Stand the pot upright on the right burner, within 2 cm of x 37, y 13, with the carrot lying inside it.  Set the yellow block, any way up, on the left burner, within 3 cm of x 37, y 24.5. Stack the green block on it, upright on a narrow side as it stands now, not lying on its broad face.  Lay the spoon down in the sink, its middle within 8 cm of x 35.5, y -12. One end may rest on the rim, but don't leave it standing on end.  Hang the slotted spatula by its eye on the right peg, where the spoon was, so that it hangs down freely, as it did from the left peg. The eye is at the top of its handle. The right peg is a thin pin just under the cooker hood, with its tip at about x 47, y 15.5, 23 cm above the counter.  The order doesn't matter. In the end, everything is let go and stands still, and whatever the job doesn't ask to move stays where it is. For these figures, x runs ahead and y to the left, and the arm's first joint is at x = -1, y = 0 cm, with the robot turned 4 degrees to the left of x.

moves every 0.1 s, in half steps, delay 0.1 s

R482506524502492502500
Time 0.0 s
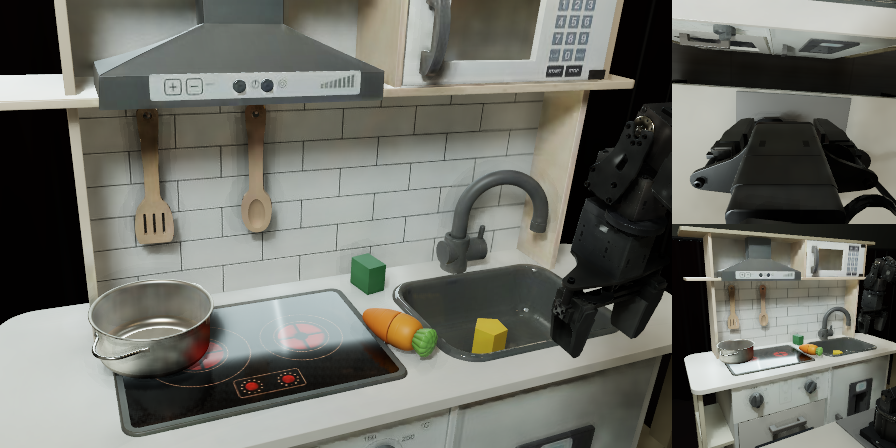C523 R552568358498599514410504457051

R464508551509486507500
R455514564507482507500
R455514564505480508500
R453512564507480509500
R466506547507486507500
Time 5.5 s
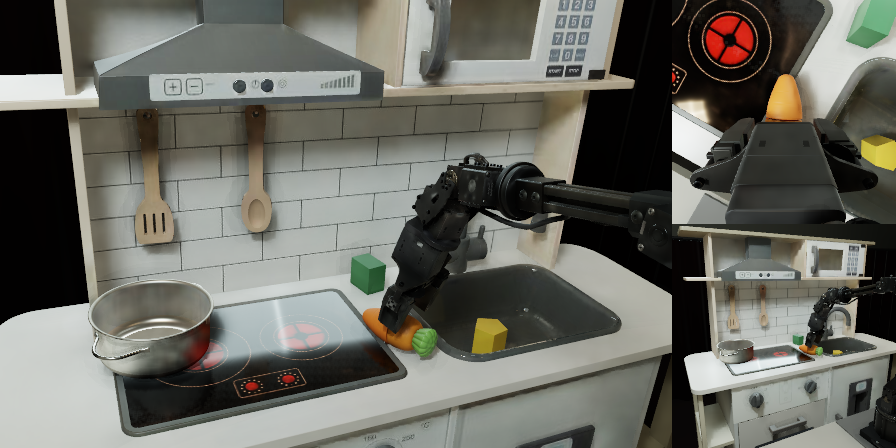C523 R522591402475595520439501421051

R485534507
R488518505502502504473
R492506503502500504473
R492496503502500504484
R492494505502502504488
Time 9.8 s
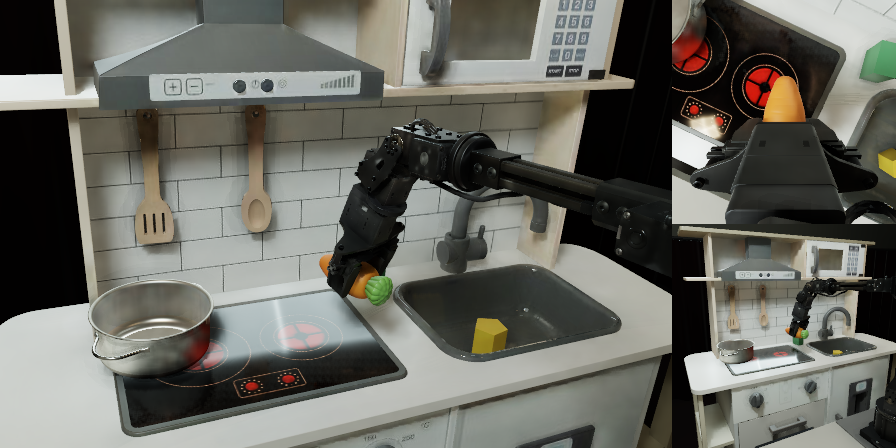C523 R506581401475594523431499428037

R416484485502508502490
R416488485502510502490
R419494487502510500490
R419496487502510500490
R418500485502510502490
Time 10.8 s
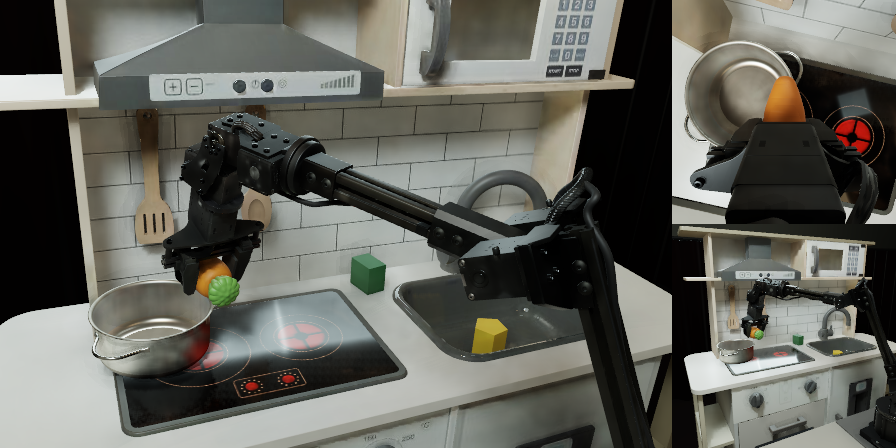C523 R469579395481594527417499444037

R433530488502510500490
R449542490502508500490
R463538493
R472524496
R482518500
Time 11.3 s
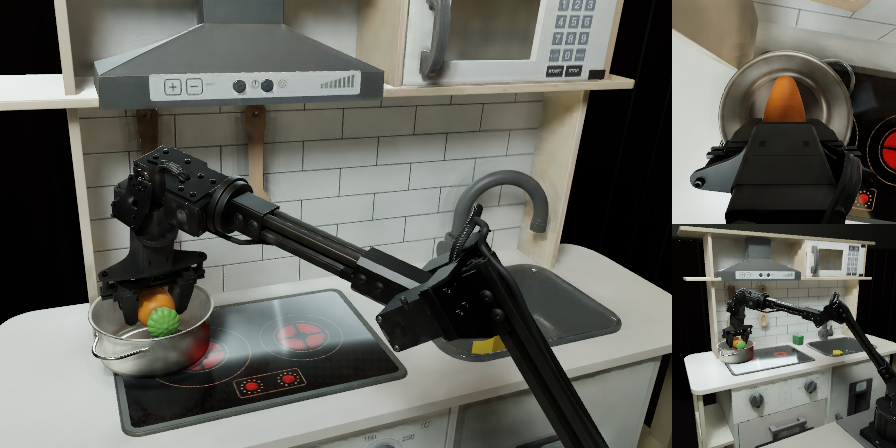C523 R457587392484595527414501449037

R492516501502504504490
R494512501504504504490
R494506503504502506490
R494504501504500506490
R494504501
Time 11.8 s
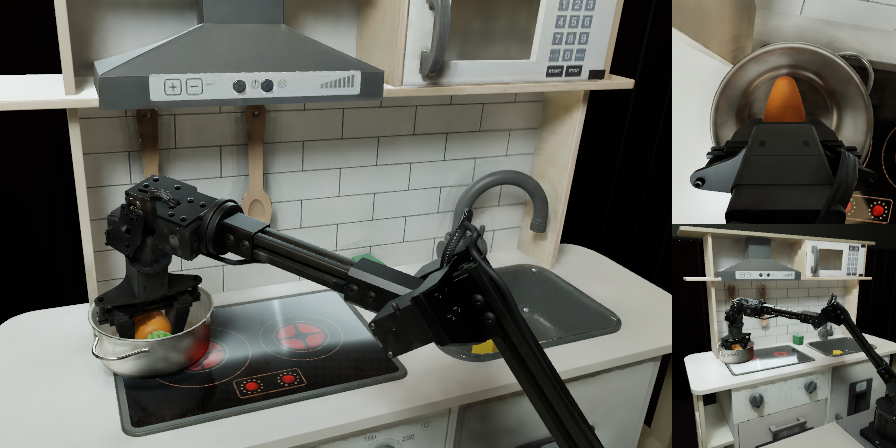C523 R457593392487595527413502450037

R494500501504502506490
R494500501
R494498501
R496496500
R494494501502500504514
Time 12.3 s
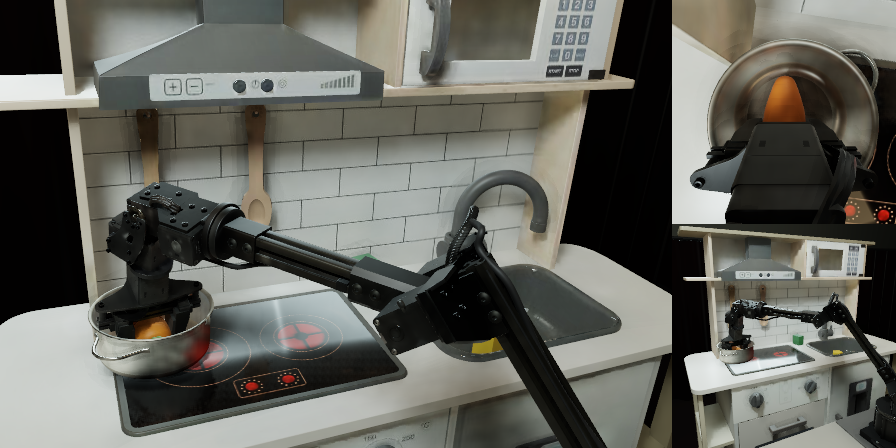C523 R457594392485595528413501451036

R494492501502500504510
R494492501502500504507
R494492501
R496494500
R494492501
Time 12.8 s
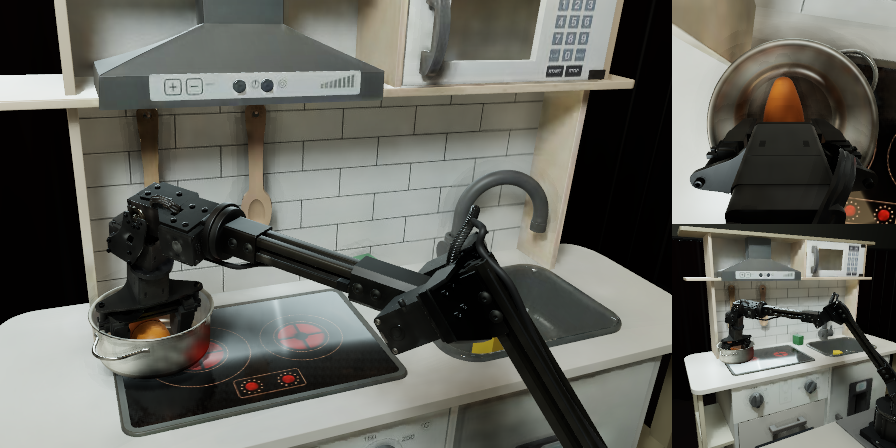C523 R457594392485595528413501451046

R494492501
R494492501
R494492501
R494492501
R494494501
R494494501
R494494501
R494492501
R494492501
R494492501
R494494501
R494494501
R494494501
R494494501
R496494500
R494492501
R494492501
R494492501
R494492501
R494494501
R494494501
R496492500
R494492501
R494492501
R494492501
R498466496
R501438490
R520418496503512510500
R538408503501522514500
R551420508500528518486
R549444512498530518486
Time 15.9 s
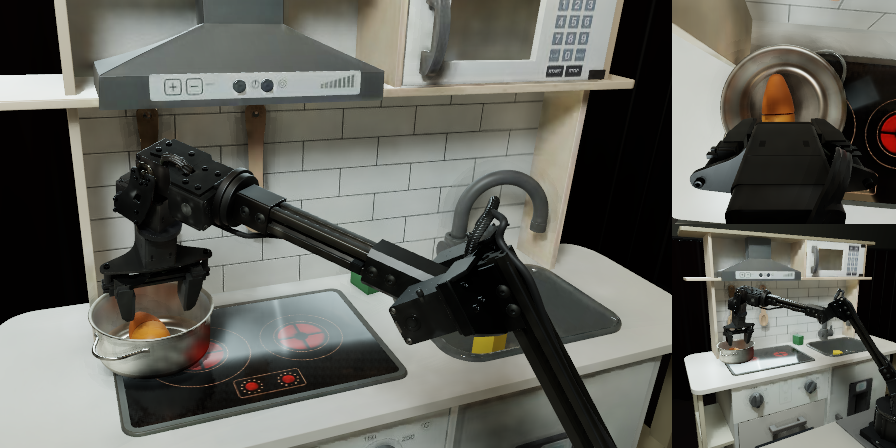C523 R461582390485595528410498457043

R539464515499526514492
R531476515501522514500
R525484514499520514500
R523486512499518514500
R513484511501512512500
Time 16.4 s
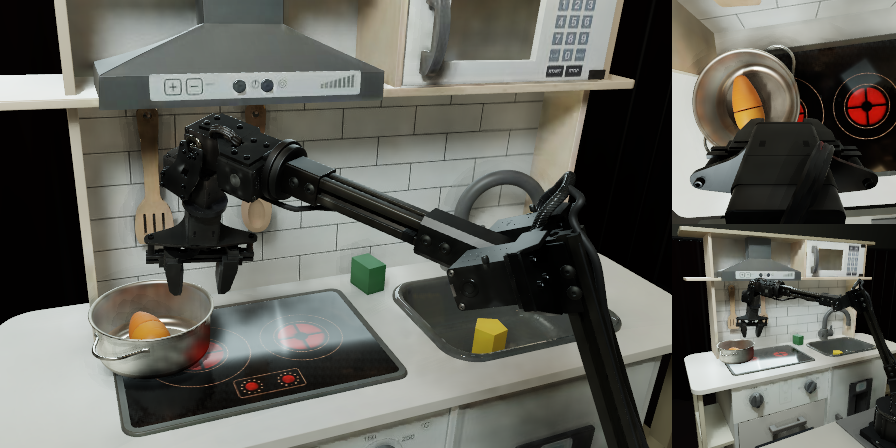C523 R470578393486595529403493475033

R503492508503506508500
R497500506503502508500
R497504506501502508500
R497502508503504506500
R497502508503504506500
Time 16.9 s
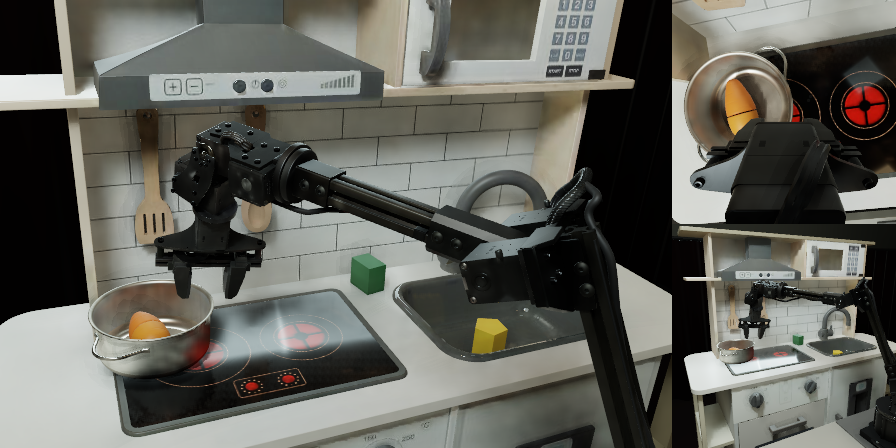C523 R471580393485594529403491478033

R497500506503502506500
R499498506503502506500
R499494506503502506500
R496488504503502508500
R496488504503504506500
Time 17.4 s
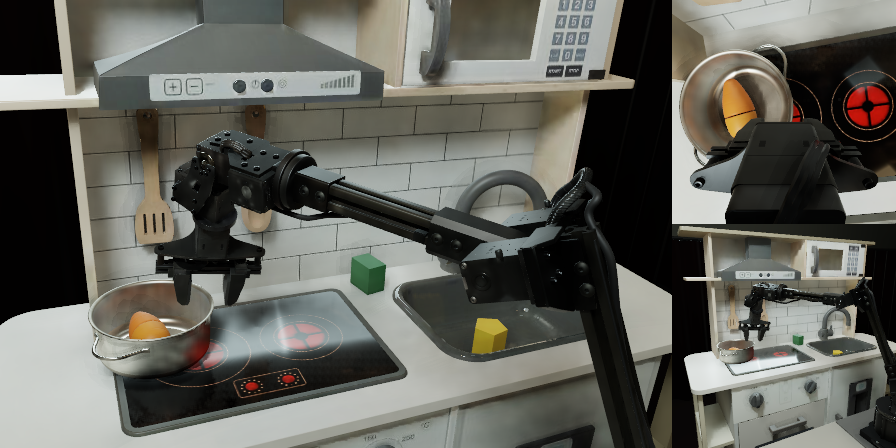C523 R471582393485594529403491477033

R499488506503504506500
R499490506503502506500
R499488506503502506500
R499488506503502506500
R499488506503502506500
R499488506503502506500
R498488504503502506500
R499488506503504506500
R499488506503502506500
R499488506503502506500
R499490506503502506500
R498488504503502506500
R499488506503502506500
R499488506503502506500
R498488504503502506500
R498488504503502506500
R499488506503502506500
R499488506503502506500
R498490504503502506500
R498488504503502506500
R499488506503502506500
R497510512503502506500
R496532518503502506500
R496542518
R495536516501504506500
R495524510
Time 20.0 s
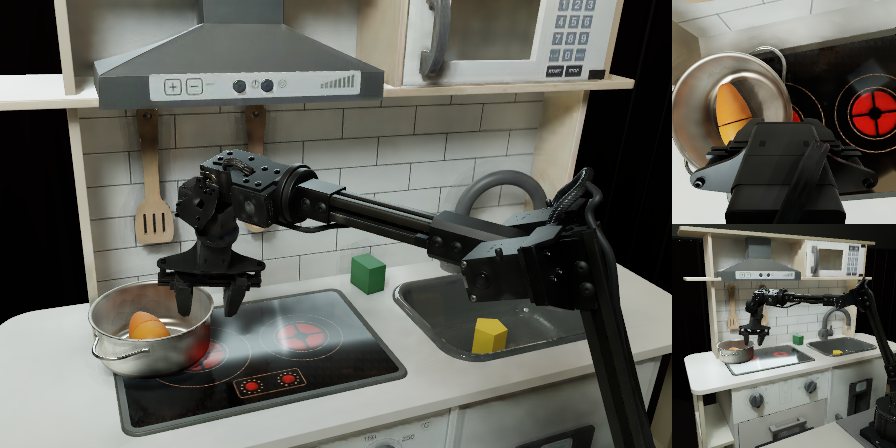C523 R471587395482594531403489477033

R497510508500504504467
R497500506500504504467
R497496506501502506481
R496496504502502504493
R496496504502502504493
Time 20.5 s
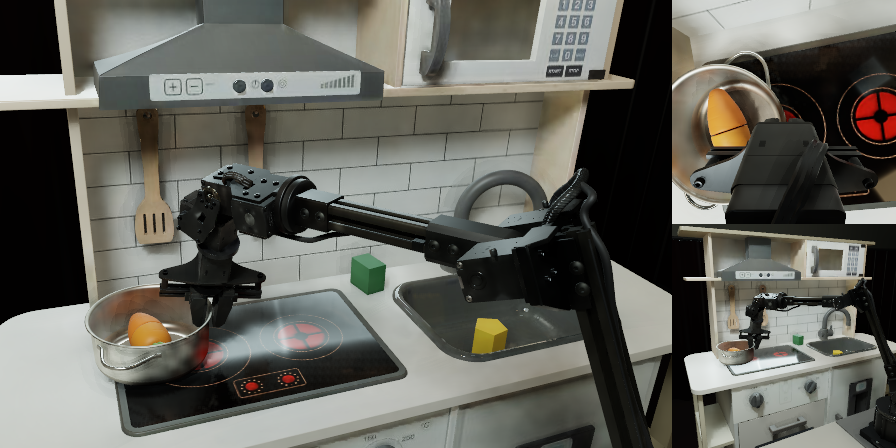C523 R471590396483594530403489478007

R497496506502502504493
R494480504
R496464504
R496458504
R496458504
R494466504503500506493
R494480504503500506493
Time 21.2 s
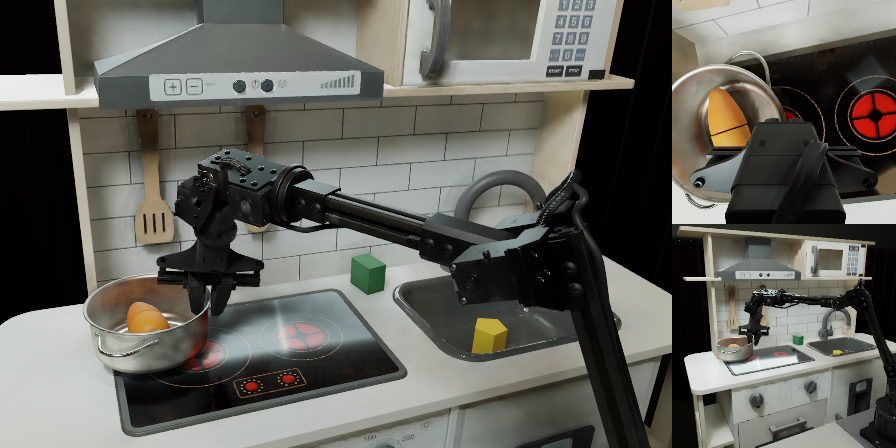C523 R470586397484594530403490479007

R496486504503500506493
R496486504503502506493
R494486503503502506493
R496486504503502506493
R496486504503500506493
R496486504503500506493
R496486502503502506493
R494484503503502506493
R496486504503500506493
R496486504503500506493
R496486502503502506493
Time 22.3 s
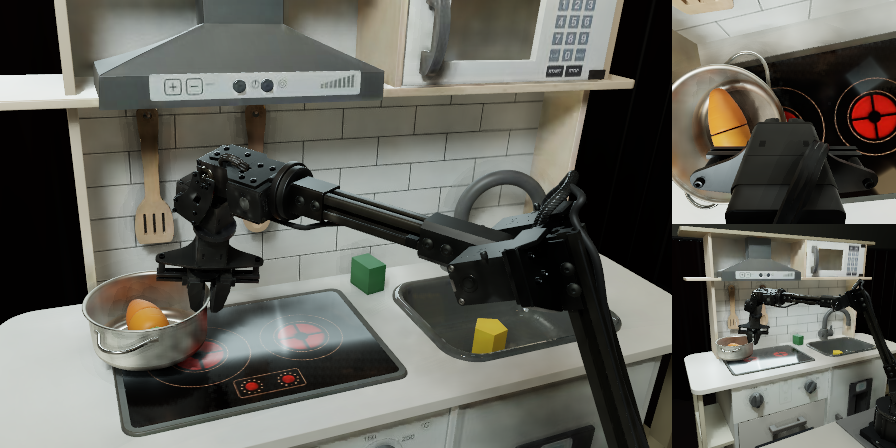C523 R470586397484594530403490479007

R494486503503500506493
R494484503503500508493
R496486504503502506493
R496486502503502506493
R496486502503500506493
R496486502503500506493
R496486504503502506493
R496486504503502506493
R496486504503500506493
R496486502503500506493
R496486502503500506493
R496486504503502506493
R521486512503496506493
R544484520503492508493
R565482529501492508493
R570474538505492510493
R569474536505492510493
R569476536505492512493
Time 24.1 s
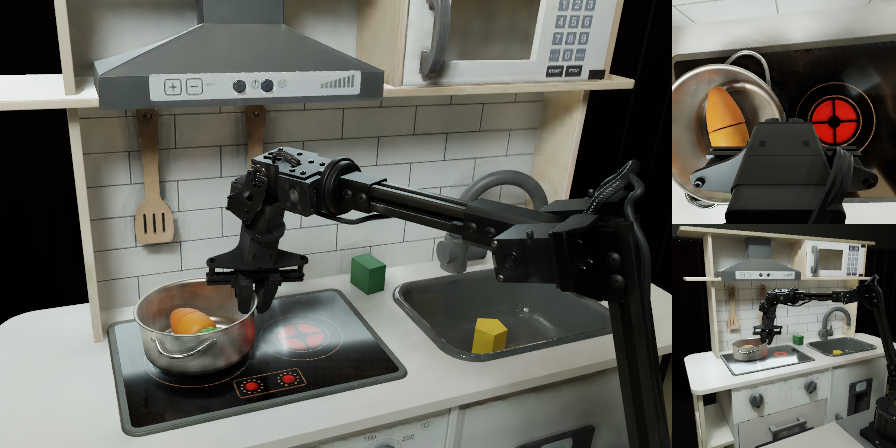C523 R483588400484595525405492469007

R569478536505492510493
R572480538505492510493
R544478526505498510493
R542478526507500509493
R542482524507494507493
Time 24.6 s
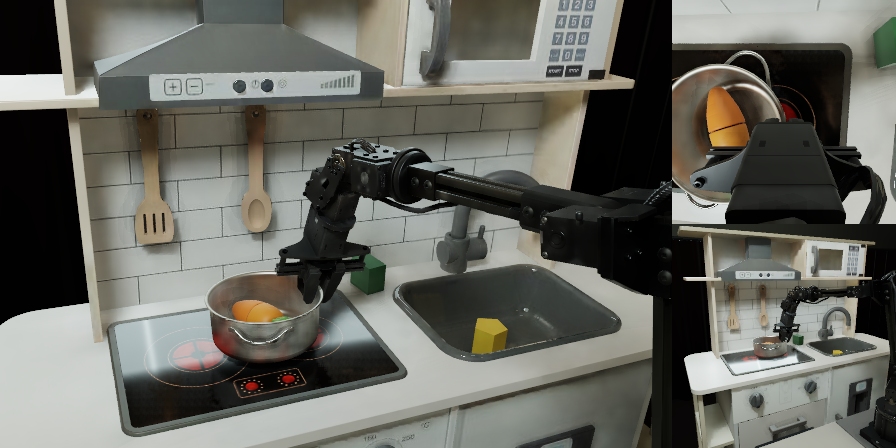C523 R498588406479595522409490460007

R544484524507496507493
R540484525507500507493
R521482516505502508493
R509490511505502508493
R505500508507502507493
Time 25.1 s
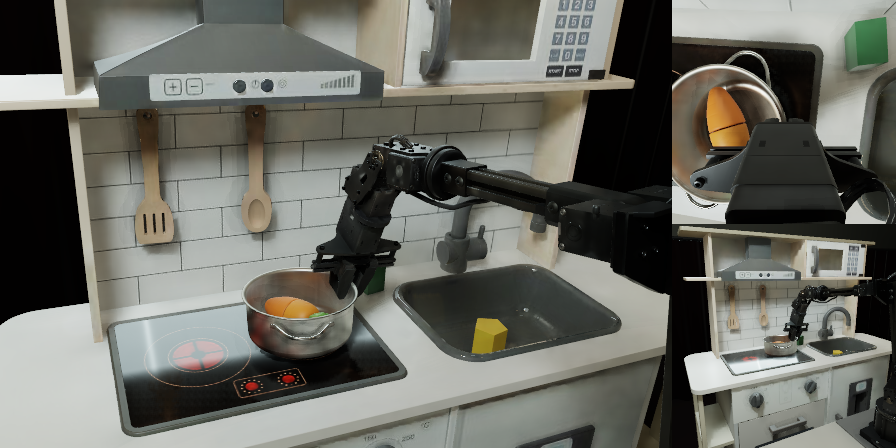C523 R506588409477595520411489455007

R503502508506502505493
R503496508506502505493
R501498508504502506493
R501504506504502506493
R501508506
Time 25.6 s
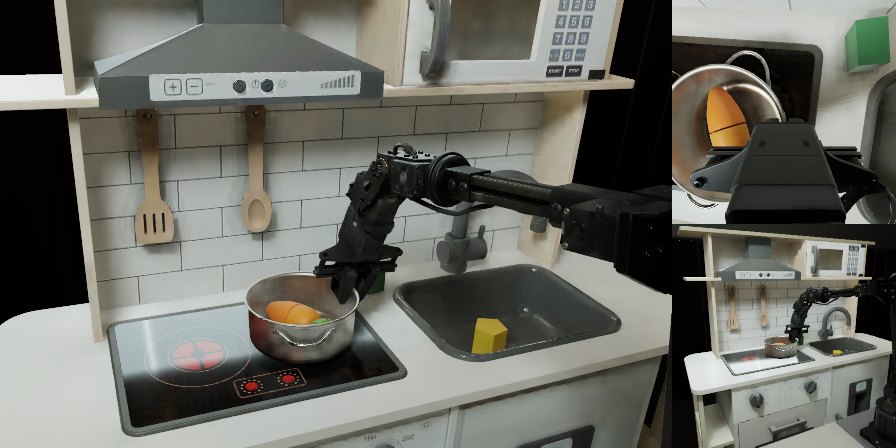C523 R506590410475594522412488454007

R501508506
R501500506
R501500506
R501500506500502502525
R501500506500502502525
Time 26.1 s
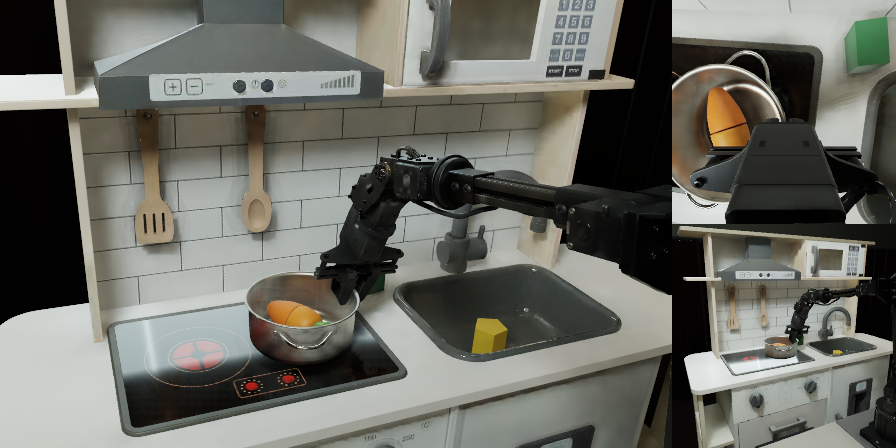C523 R506590410474594524412488454010

R501500506502502502519
R500496504
R499496506
R499496506
R501494506
R501494506
R499494506
R499494506
R499494506
R499494506
R499494506
R499494506
R499494508
R499494506
R499494506
R501494506
R499494506
R499494506
R501494506
R499494506
R499494506
R499494508
R499494506
R499494506
R501494506
R501494506
R499494506
R499494506
R499496506
R499494506
R502470504
R508444499502504504500
R532426501504514502500
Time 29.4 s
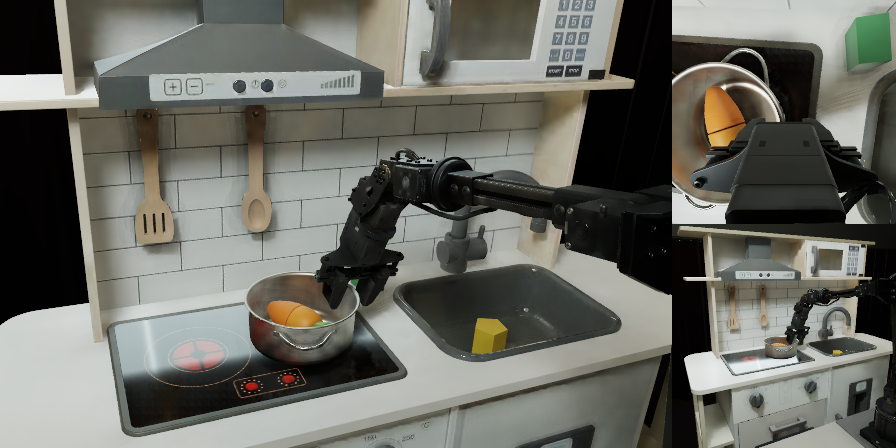C523 R507590409475594522412488454031

R554418503506524499500
R567440510508534499519
R574468518508538497519
R576492520506540496511
R576506520503540494500
